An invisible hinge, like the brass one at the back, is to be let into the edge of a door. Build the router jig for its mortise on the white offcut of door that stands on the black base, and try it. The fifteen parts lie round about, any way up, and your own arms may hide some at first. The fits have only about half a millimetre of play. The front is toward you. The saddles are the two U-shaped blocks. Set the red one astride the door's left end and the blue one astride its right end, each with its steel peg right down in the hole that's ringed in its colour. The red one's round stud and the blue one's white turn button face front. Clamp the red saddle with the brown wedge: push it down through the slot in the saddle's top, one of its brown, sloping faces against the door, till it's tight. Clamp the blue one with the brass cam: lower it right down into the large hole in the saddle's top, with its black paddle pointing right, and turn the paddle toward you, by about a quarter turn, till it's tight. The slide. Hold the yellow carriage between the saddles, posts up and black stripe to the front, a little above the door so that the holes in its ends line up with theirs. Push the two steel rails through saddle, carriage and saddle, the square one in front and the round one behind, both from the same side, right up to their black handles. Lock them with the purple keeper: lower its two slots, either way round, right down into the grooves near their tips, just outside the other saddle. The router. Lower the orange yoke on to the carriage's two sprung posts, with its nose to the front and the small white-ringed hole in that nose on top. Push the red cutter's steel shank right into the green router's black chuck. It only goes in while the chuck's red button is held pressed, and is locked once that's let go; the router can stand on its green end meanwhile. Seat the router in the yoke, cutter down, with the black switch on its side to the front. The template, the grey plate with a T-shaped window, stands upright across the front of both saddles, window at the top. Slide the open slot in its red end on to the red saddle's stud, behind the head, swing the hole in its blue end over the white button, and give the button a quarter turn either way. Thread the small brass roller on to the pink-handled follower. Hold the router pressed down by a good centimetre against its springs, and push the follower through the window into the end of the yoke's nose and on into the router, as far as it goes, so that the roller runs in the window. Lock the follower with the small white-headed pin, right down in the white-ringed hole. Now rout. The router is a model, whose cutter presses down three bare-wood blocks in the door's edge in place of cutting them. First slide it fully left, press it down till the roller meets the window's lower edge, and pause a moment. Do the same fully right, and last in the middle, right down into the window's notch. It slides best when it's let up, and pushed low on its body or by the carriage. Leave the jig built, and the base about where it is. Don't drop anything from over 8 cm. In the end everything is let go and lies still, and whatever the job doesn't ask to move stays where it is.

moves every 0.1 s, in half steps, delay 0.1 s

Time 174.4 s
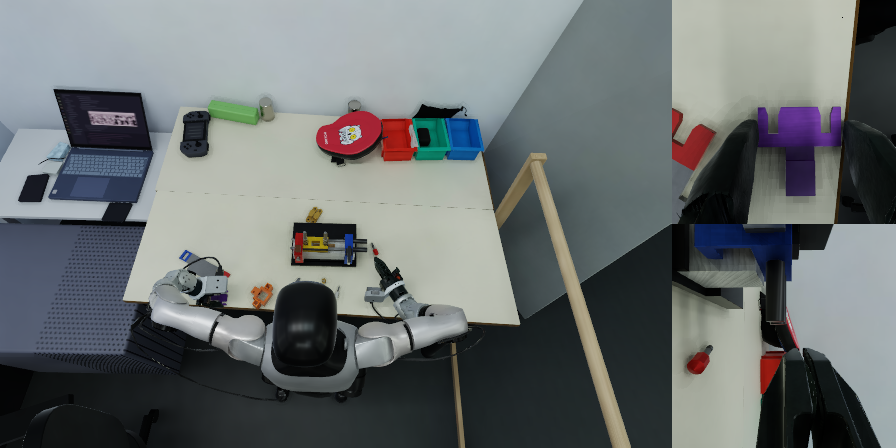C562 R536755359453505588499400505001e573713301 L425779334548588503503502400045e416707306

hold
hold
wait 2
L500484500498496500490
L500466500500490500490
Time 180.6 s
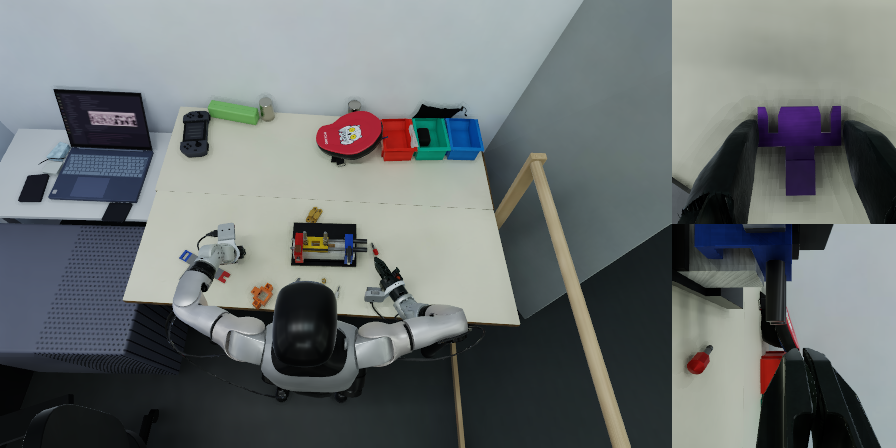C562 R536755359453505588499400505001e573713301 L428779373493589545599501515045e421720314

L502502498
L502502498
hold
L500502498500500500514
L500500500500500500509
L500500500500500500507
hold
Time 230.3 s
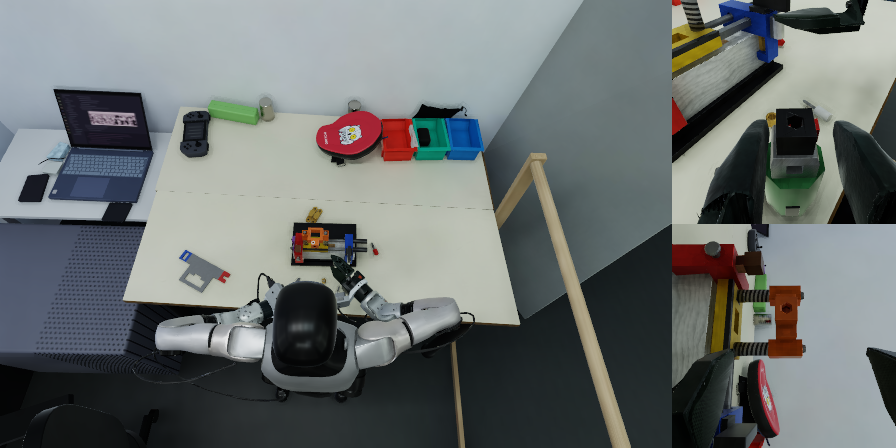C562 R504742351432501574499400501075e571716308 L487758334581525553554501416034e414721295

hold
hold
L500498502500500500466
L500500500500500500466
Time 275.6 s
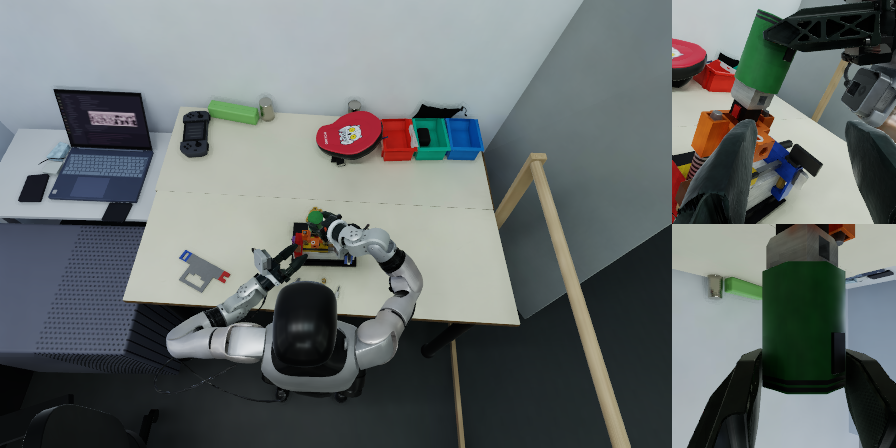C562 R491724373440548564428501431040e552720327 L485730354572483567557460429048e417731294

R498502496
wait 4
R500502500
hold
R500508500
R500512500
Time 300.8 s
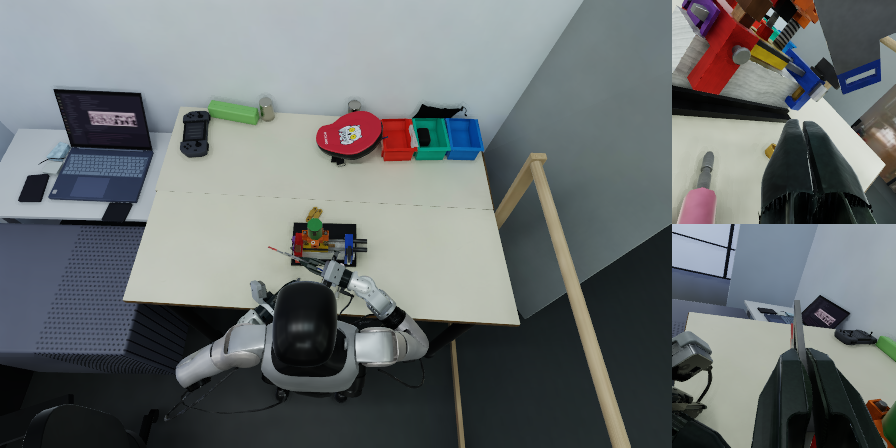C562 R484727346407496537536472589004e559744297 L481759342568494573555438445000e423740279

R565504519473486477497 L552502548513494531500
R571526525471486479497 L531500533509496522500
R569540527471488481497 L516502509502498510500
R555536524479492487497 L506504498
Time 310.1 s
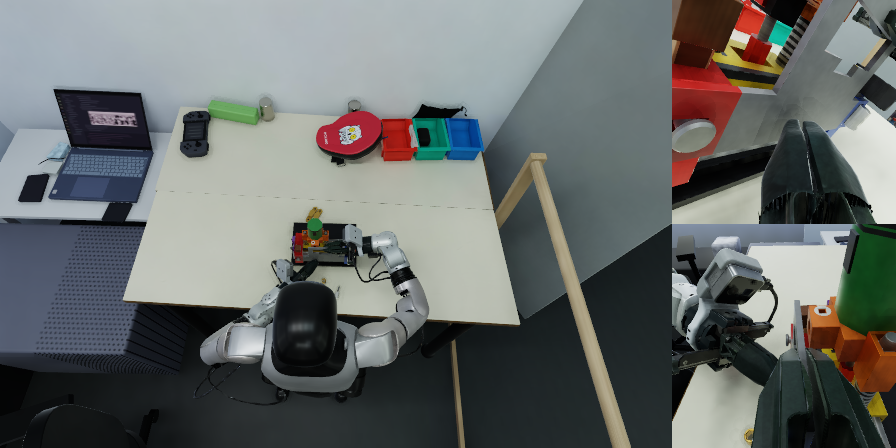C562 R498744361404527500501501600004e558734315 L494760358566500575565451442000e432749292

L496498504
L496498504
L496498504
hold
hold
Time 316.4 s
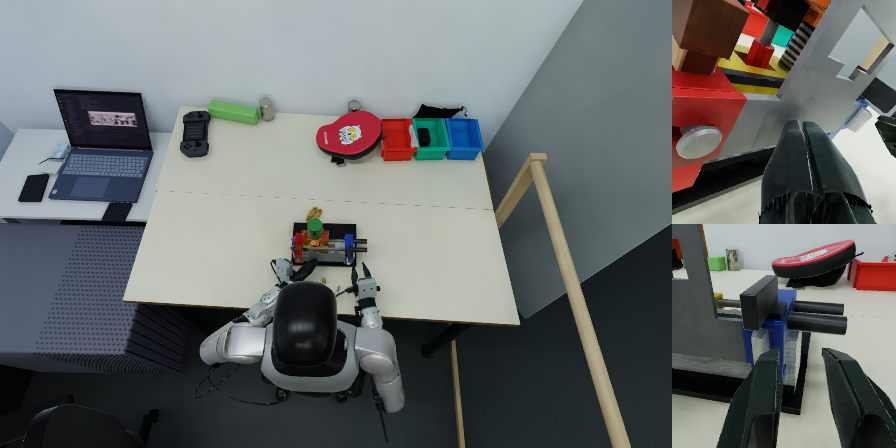C562 R525760357481502598598499519024e542750266 L494759359566500575565451442000e432749292

R468514493498496500500
R468512495
R468512495
R470508493
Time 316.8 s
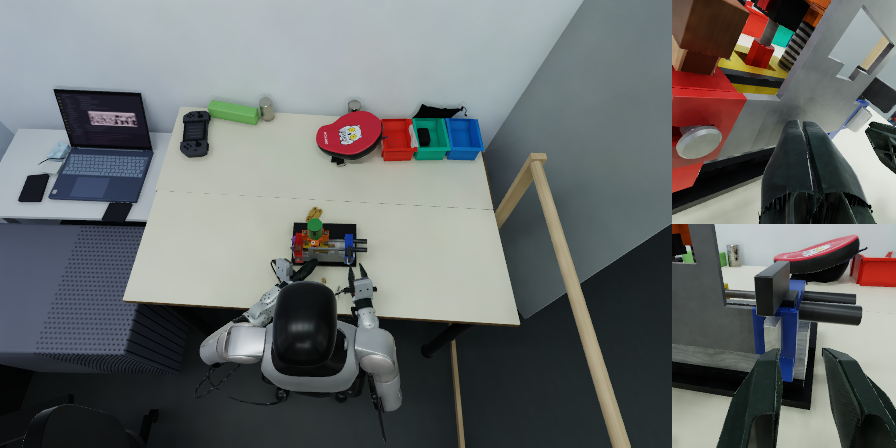C562 R523762357481503598598499519024e540751266 L494759359566500575565451442000e432749292

R476504493
R478500493
R478500493
R478500493
R478500493
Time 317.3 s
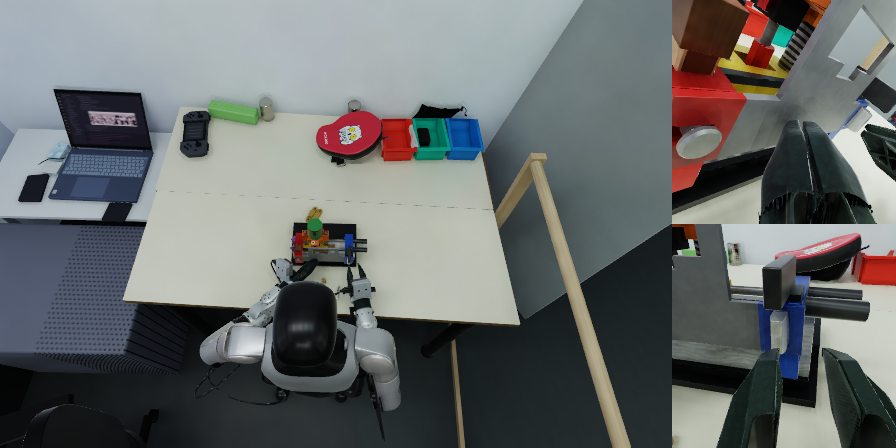C562 R522763357481503598598498519024e540751266 L494759359566500575565451442000e432749292

R484500495
R490500496
R496498498
hold
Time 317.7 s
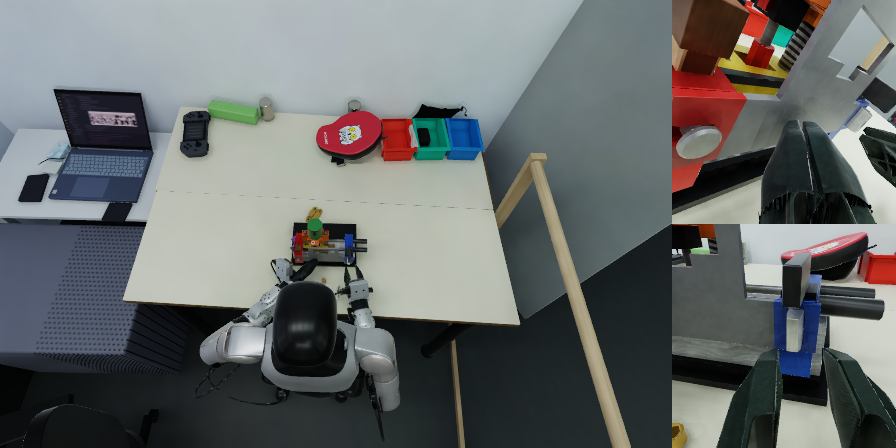C562 R520763356480503598598499520024e539751266 L494759359566500575565451442000e432749292

hold
hold
hold
R498500504500500500496
R494498510 L500500502
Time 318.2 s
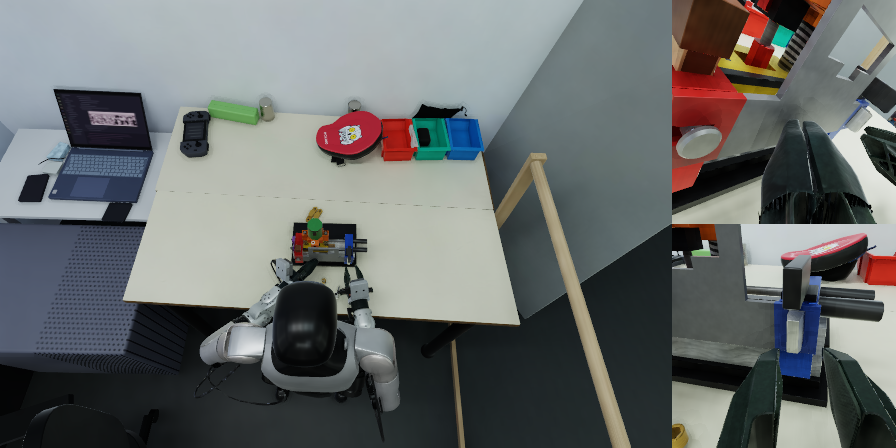C562 R520763356480503598598499520023e539751266 L494759359566500575565451442000e432749292

R493496514
R496500510
R498500508
R496500510500500500500
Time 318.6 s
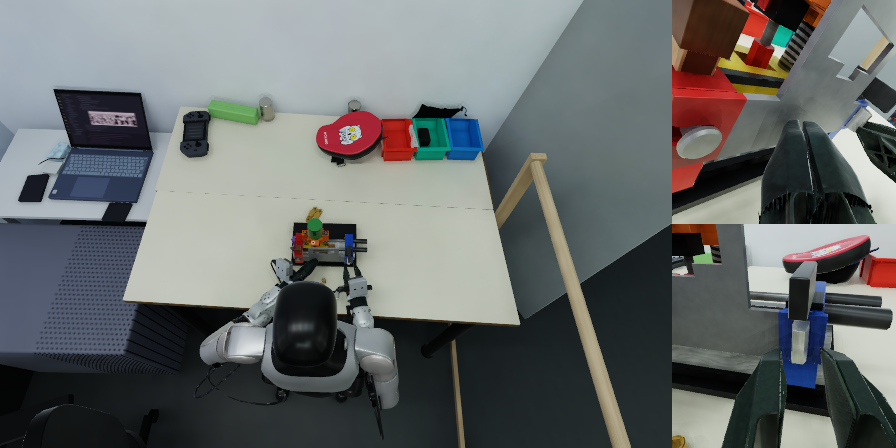C562 R519762358479503598598499521021e539752268 L494759359566500575565451442000e432749292

R496500508
R500502504
R500504502
R500504502
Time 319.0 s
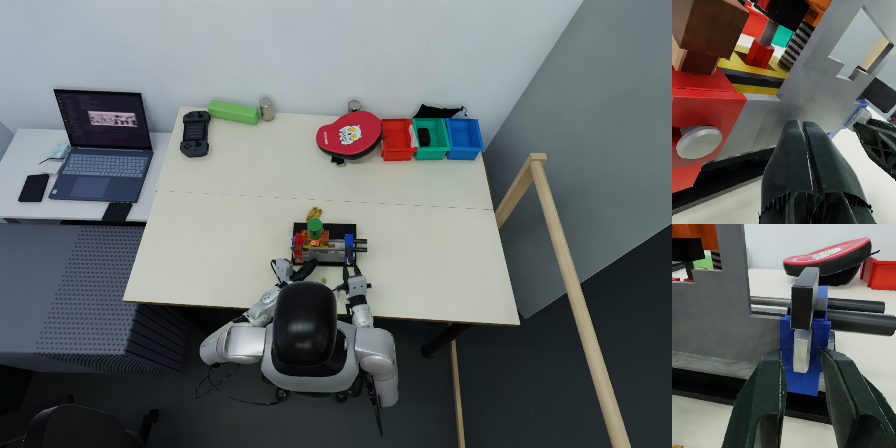C562 R519761359479502598598499521021e538752269 L494759359566500575565451442000e432749292

R500504502
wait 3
R500500500500500500480
R500500500500500500480
R500500500500500500492
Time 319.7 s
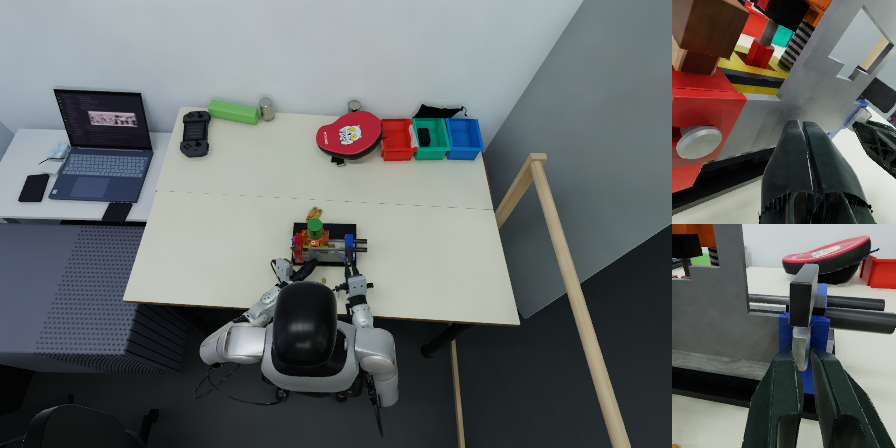C562 R519762359480503598598499520009e539752269 L494759359566500575565451442000e432749292

R500500500500498500492
R500500500500498500492
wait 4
R498500500503498486492
R500500500507496472492
R500500500510494460492
R500500500510494458492
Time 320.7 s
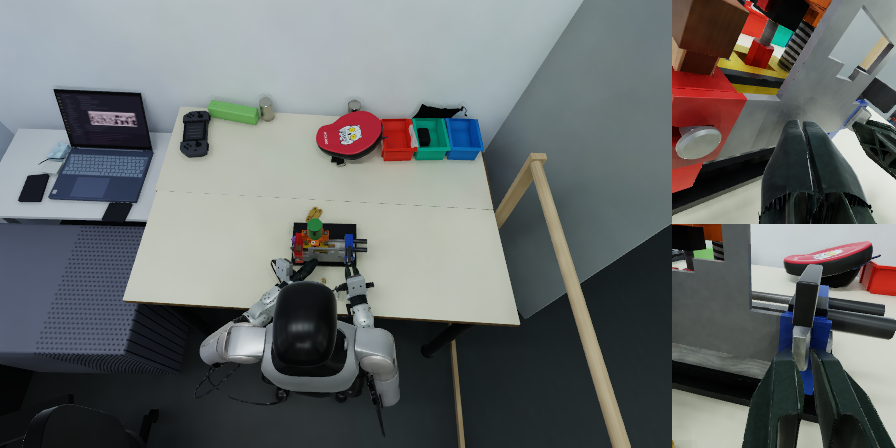C562 R519762359478502598597489522009e540752269 L494759359566500575565451442000e432749292

R502500500510496458492
R502500500510496458492
R500498500512496457492
R502498502512494457492
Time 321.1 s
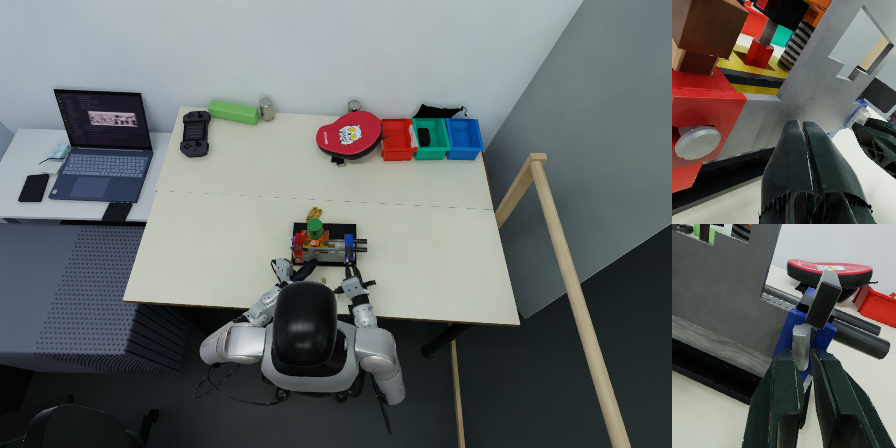C562 R519761359475502597591465524009e543752270 L494759359566500575565451442000e432749292

R502498502512494457492
R500498500512494457492
R500498502514496457492
R500498502514496455492
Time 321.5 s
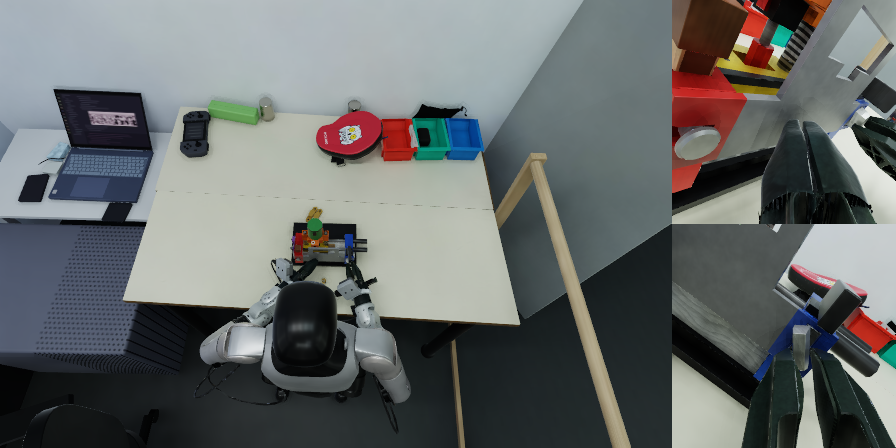C562 R519761359472502596578442524009e546751271 L494759359566500575565451442000e432749293

R502498502514494455492
R500498502514494457492
R500498502514494457492
R500498502516496457492
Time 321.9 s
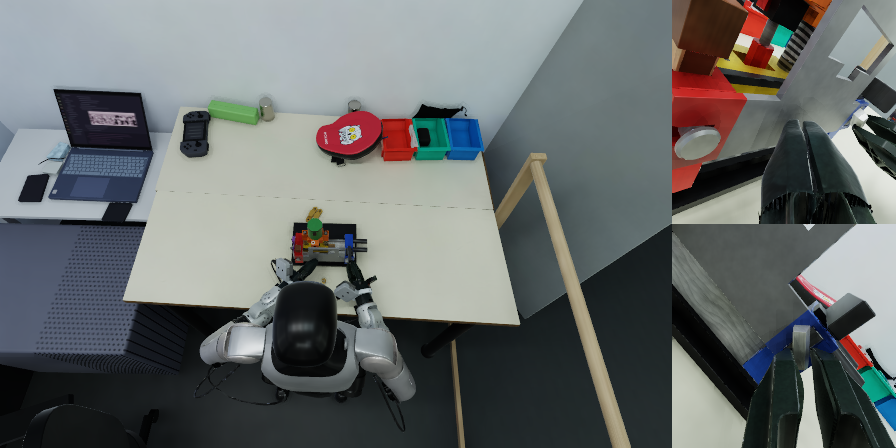C562 R519761359469502595560423521009e549750272 L494759359566500575565451442000e432749293

R500498502516494455492
R500498502516494455492
R500496502516494455492
R500496502518494455492
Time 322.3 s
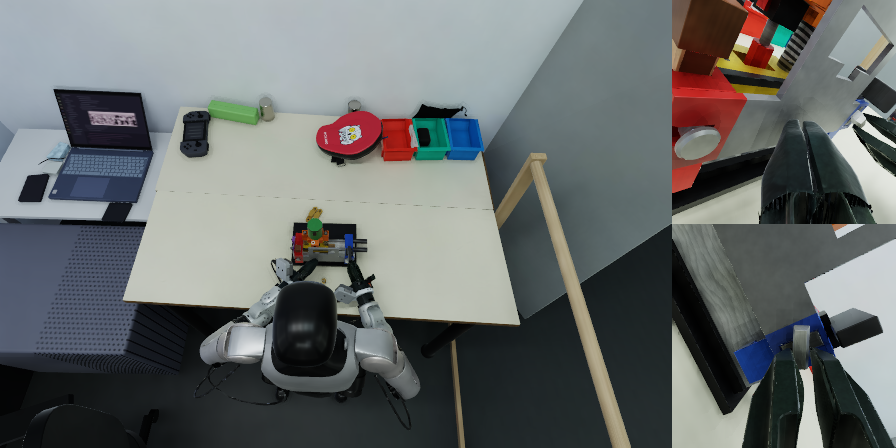C562 R519760359466502594538409515009e551749273 L494759359566500575565451442000e432749293

R500496502518494455492
R500498502520494455492
R500498502516496461492
R500498500513496469492
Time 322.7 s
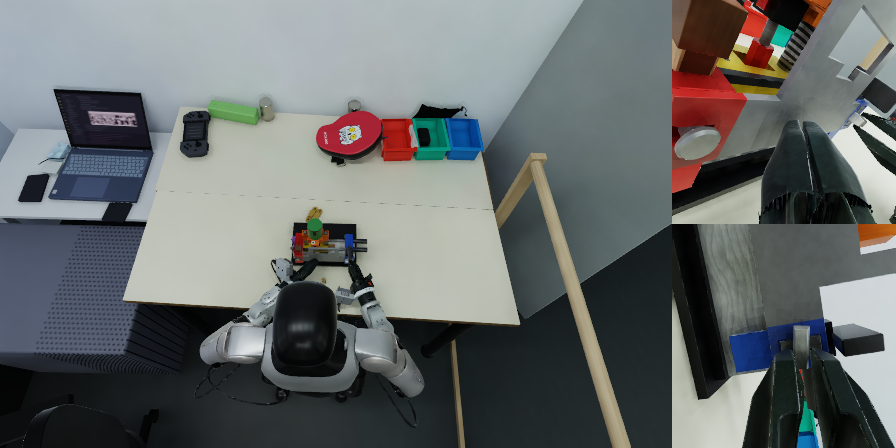C562 R518760359463502593513401507009e554748274 L494759359566500575565451442000e432749293

R500498500511496473492
R498498500511496475492
R498500500507496484492
R498500500504498492492
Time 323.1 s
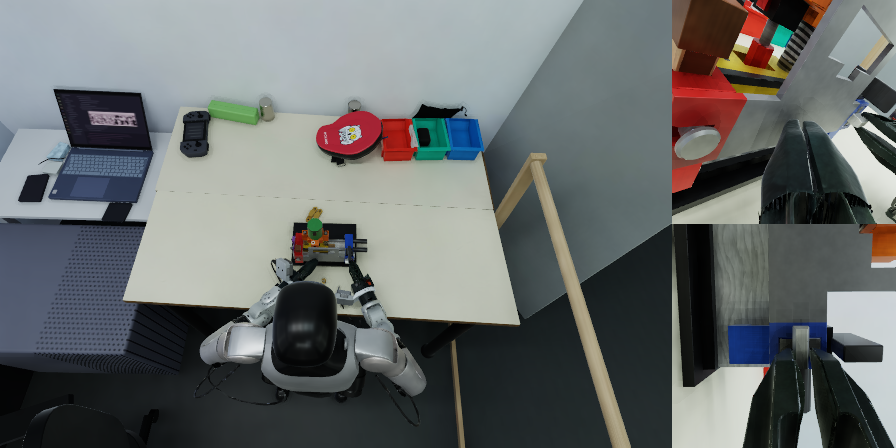C562 R518760359462502593498400501009e555747275 L494759359566500575565451442000e432749293

hold
hold
hold
R500500500500498498514
R500500500500500500507
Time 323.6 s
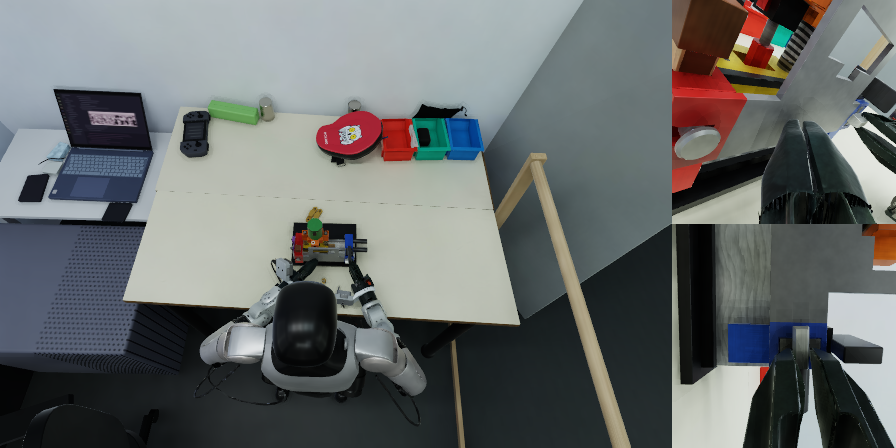C562 R518760359462502592497400500010e555747275 L494759359566500575565451442000e432749293

hold
R506496502
R506496502
R506496502
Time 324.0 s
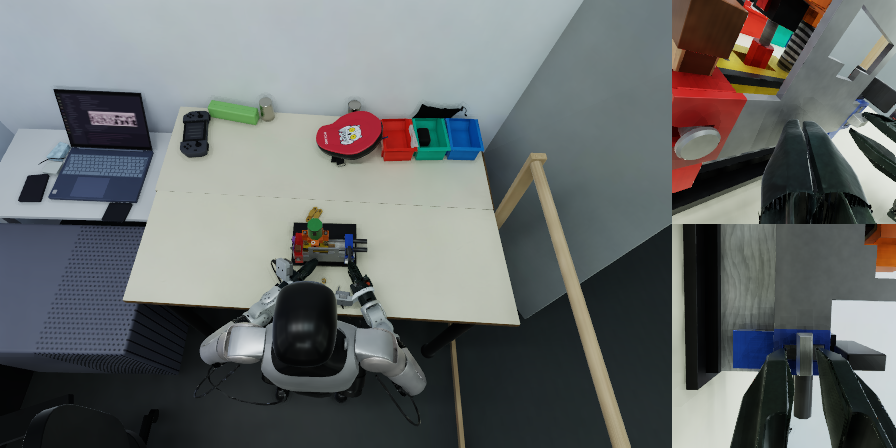C562 R517761358461502592497400501016e555747275 L494759359566500575565451442000e432749293

R504498502
hold
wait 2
R505500486 L491500482
R509500476 L485500471
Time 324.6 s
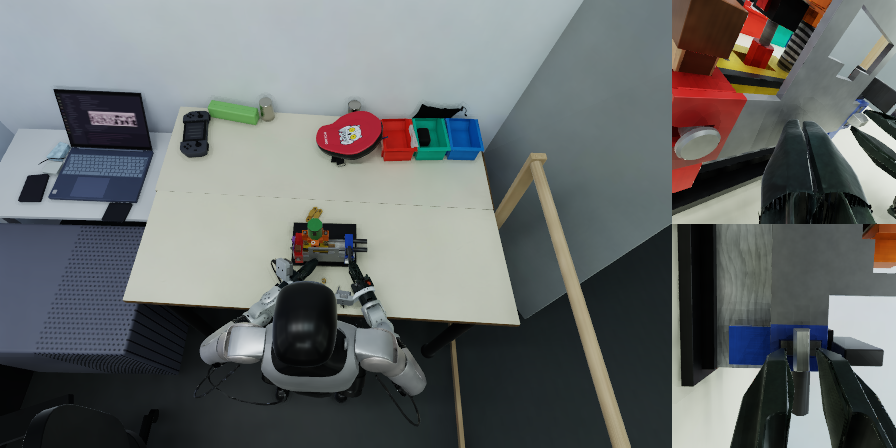C562 R518760358461502592497400501016e555747274 L494759359566500575565451442000e432749292

R509496474 L484500463
R505488478 L492500464502508502500
R503486480 L495498468504510504500
R501486480504496498500 L497500472504510506500
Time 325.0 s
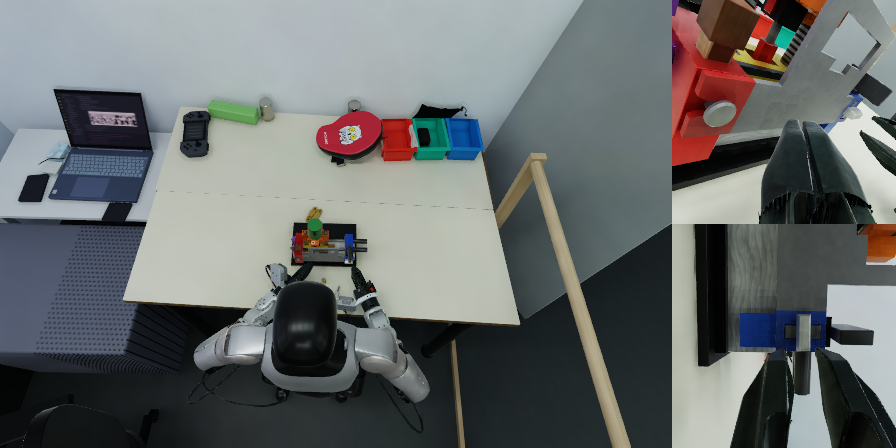C562 R520761354462503593497400502016e556746271 L490759355565499576566451443000e429747289

R501488484 L499502474504508506500
R499490484 L499502474504508504500
R499490484 L497502474502508504500
R499490484 L497504476502508504500
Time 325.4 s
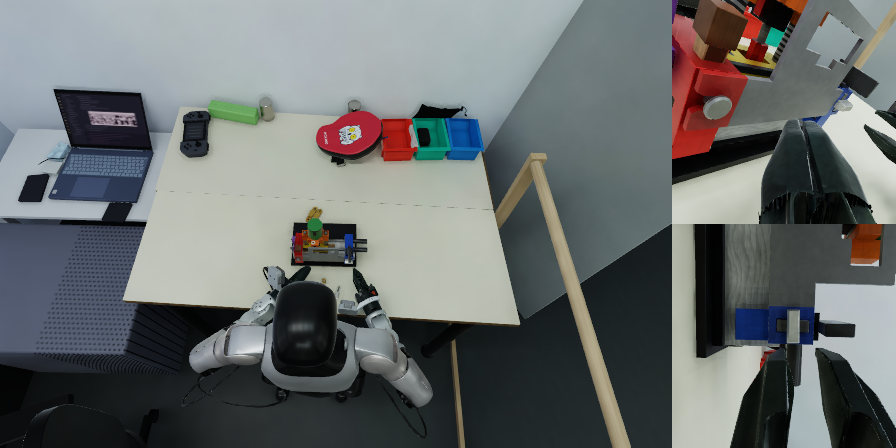C562 R521759351461502592496400500016e557743268 L489758352567498574565454439000e427745287

R499490488 L499504480502508504500
R500494494 L503506484500506504500
R498496498 L503508486
L503508488
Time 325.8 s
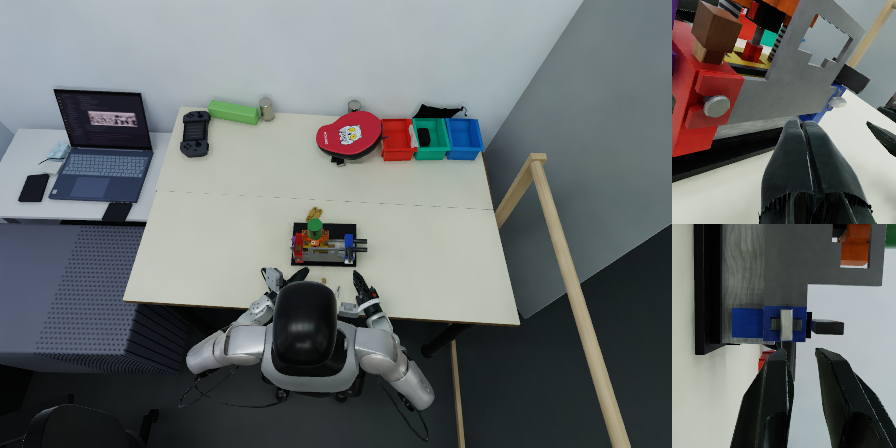C562 R521758349461502592496400500016e557742267 L488757351569497573565456437000e426744286

L503510488
L503510488
L506508490
L504504494
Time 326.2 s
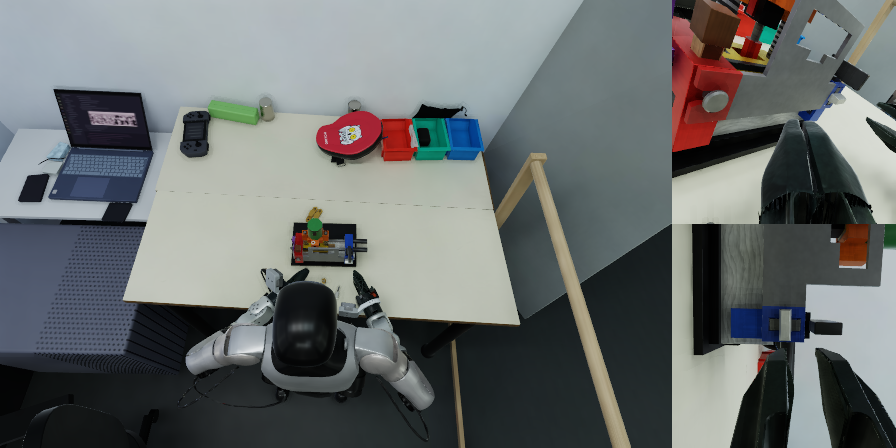C562 R521758349461501592496400500016e557742267 L488758350569498572565457437000e426744286

L504504496
L502502496
hold
hold
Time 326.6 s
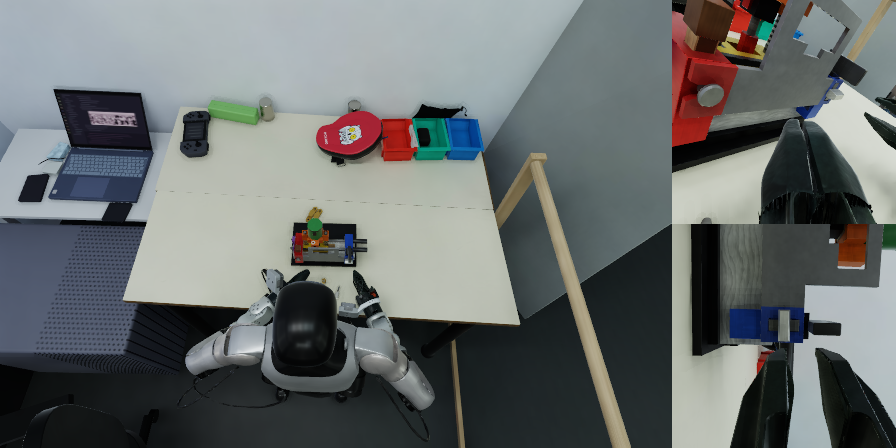C562 R521758349461501592496400499016e557742266 L488758349570499572564457437000e426744286

hold
R499488482 L498498494510510508540
R501476468498500502500 L493496488521522515540
R501476474 L491494486527528521540
R502484494 L490492490529528521540
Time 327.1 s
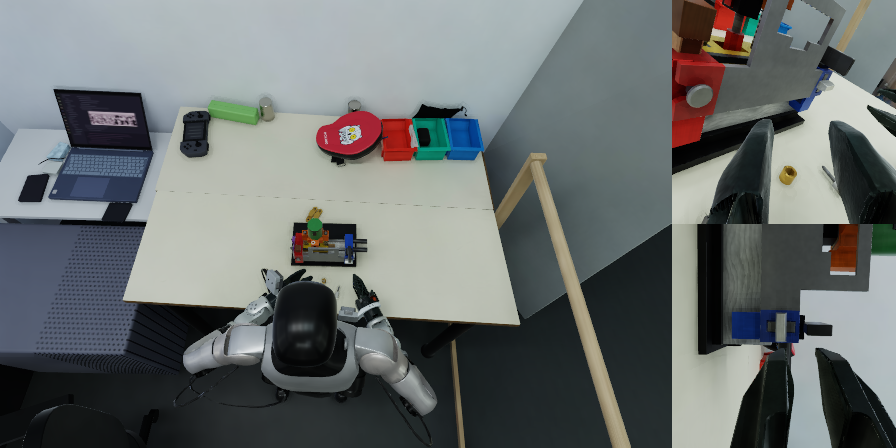C562 R520756345460503592496400501016e558740264 L488758347576498565560464429036e424742287

R502492502 L490492492531528521539
L488492493531526523524
L488492495531526523509
L490492494531528523500
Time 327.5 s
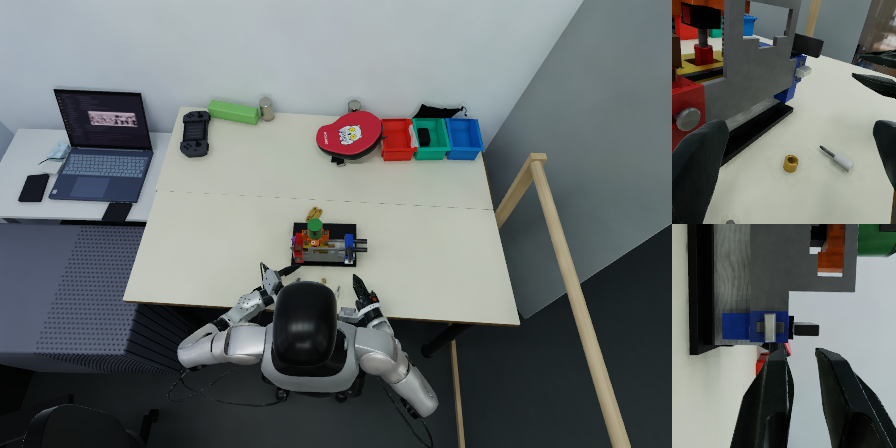C562 R520755345460502592497400500016e558739263 L487757344587499549549485414080e422739290

L488492497531528521500
L488492497529528521500
L486492499531526521500
L486492501531526523500
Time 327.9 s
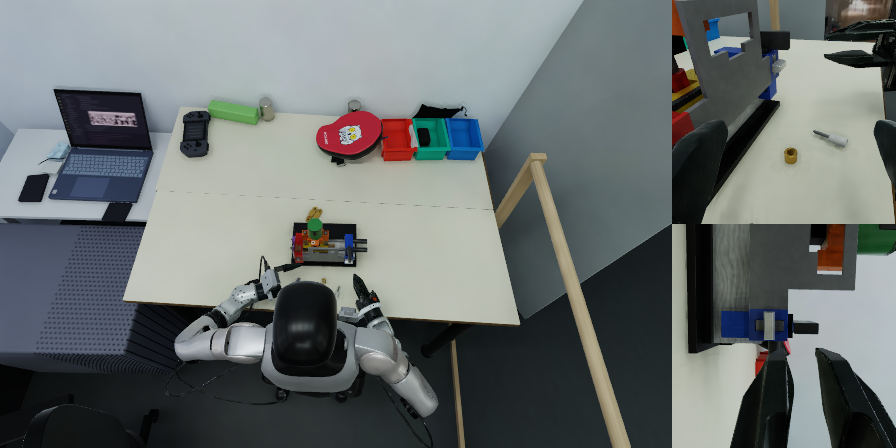C562 R521755345461501592497400500016e558739263 L486756342595504532532506405081e420736293

L486494501531526523500
L488492503531528523500
L488494503531526521500
L486494503531526521500
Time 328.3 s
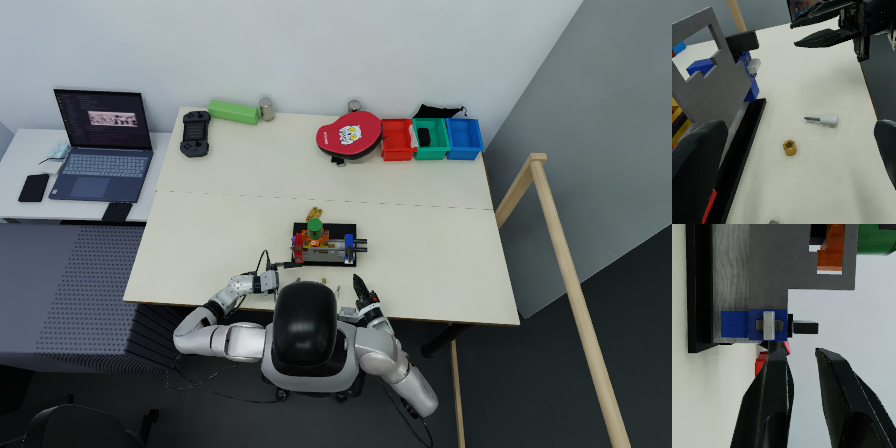C562 R521755345461501592497400500016e558739263 L485756340598513514511526404081e419734297

L484494503531526521500
L484492505531526521500
L486492507531526521500
L486494507531526521500
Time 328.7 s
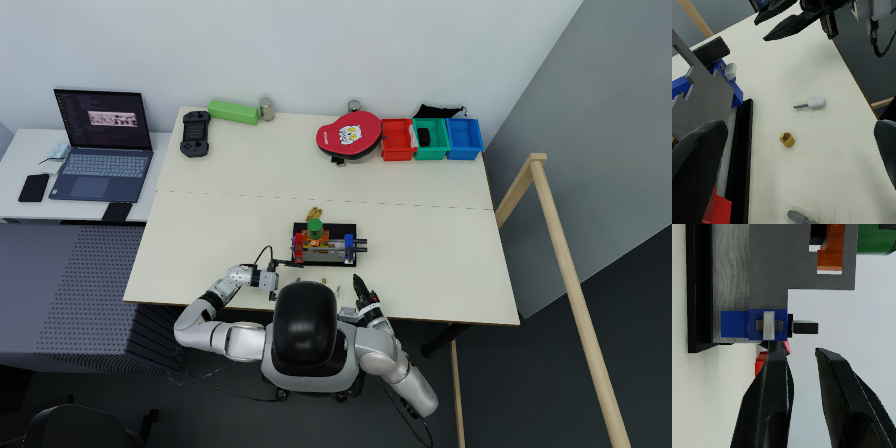C562 R521755345461501592497400500016e558739263 L484756338597524499488542410081e420732302

L486494509531526521500
L486494509531526521500
L488494509533526521500
L488494507533526521500
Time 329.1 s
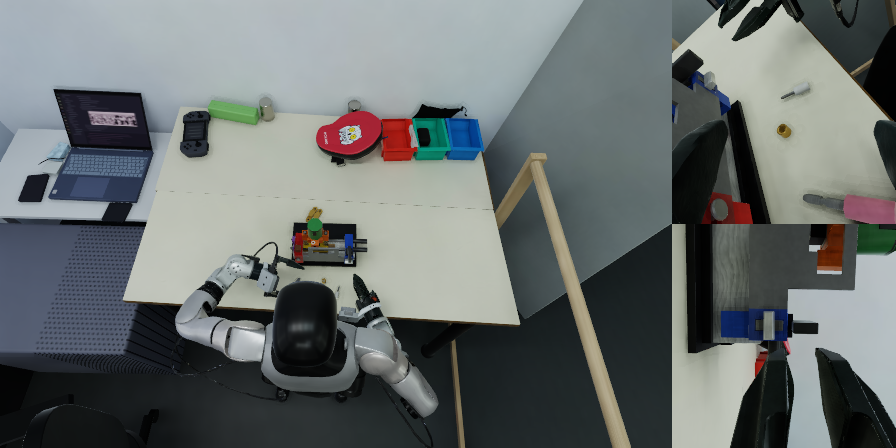C562 R521755345461501592497400500016e558739263 L482756338592537488469552421081e420730305

L490494508531526519500
L490494508531528519500
L490496508531528519500
L488498509531528519500
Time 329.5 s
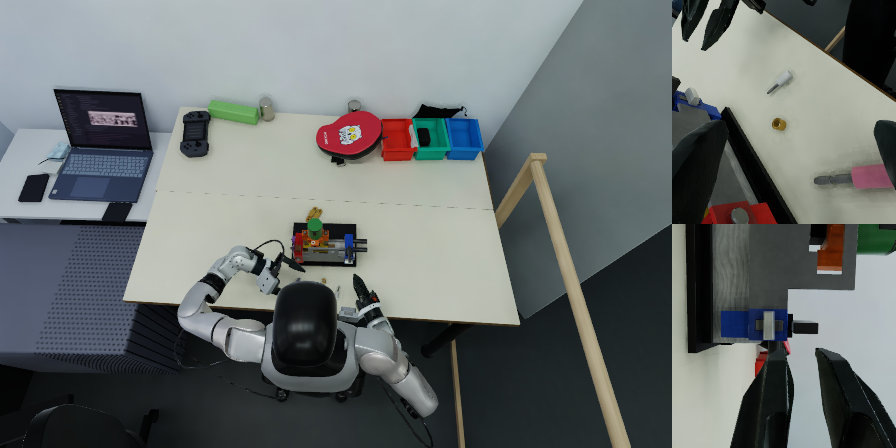C562 R521755345461501592497400500016e558739263 L481757337583551479448560439081e421729309

L490500506531526519500
L490498508531526519500
L492498506531528521500
L492498506531528519500
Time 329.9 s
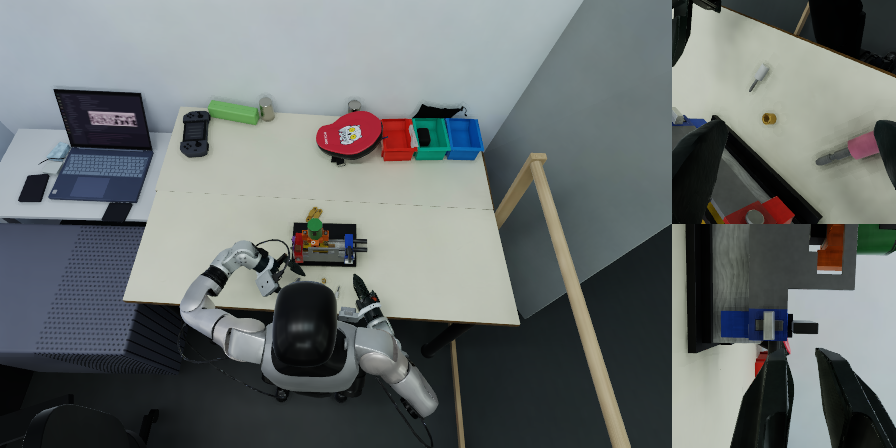C562 R521755345461501592497400500016e558739263 L479758337570567475429560464081e423727313

L492500504529528519500
L492500506529528519500
L494500506531530519500e505474520
L492502506531530519500e503472520
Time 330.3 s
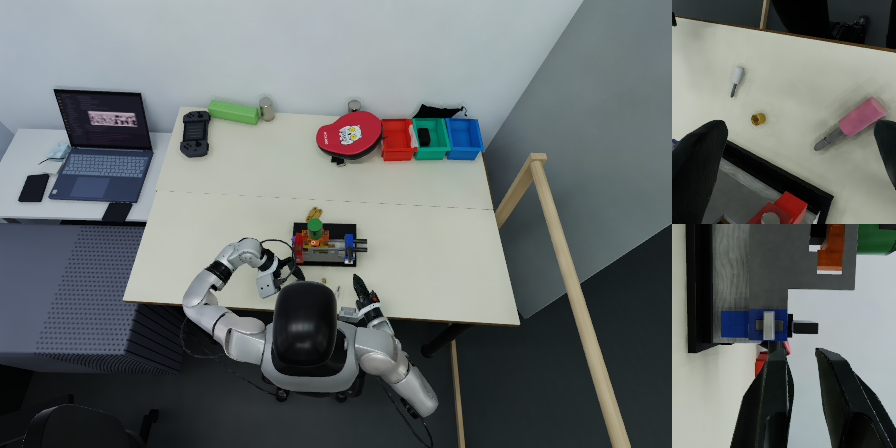C562 R521755345461501592497400500016e558739263 L477759337555580476417554488081e424725316

L492504504529528521500
L494506504527528519500
L494504506529528519500
L492504506531530519500
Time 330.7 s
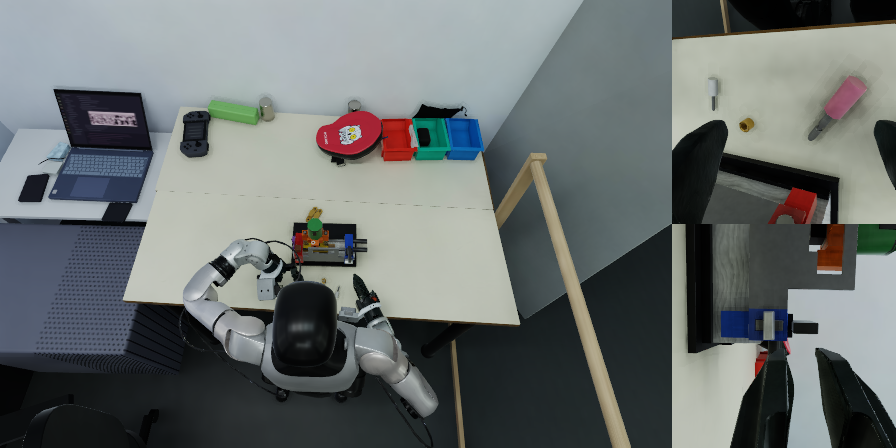C562 R521755345461501592497400500016e558739263 L475761337540590481410542513081e425722319

L492502506531528521500e503478512
L494502508531530521500e505474514
L494506506529528521500
L494510504527528519500
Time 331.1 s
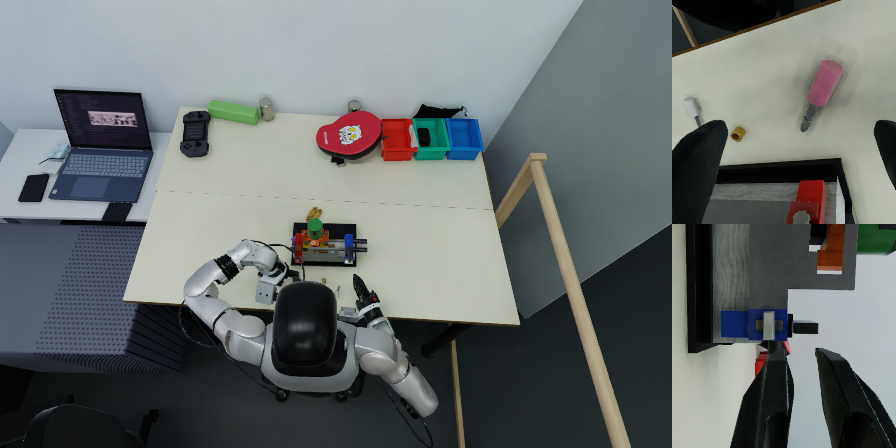C562 R521755345461501592497400500016e558739263 L473763337524597492411525537081e426720321

L492508504529528519500
L492506506531528519500
L492506504523520513500e500484506
L494508504514512507500e498482502
